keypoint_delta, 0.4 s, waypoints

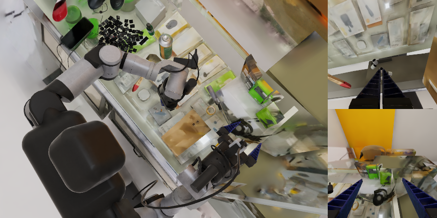R 307 1093 126, 73 24 64, 67 -1 -75, 103. L -7 1365 299, -15 98 -8, 45 0 -89, 7. Camera 1379, 0 98 20, 100 0 0

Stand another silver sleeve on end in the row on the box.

R500500500497500503503500497 L491454477544503513553505503
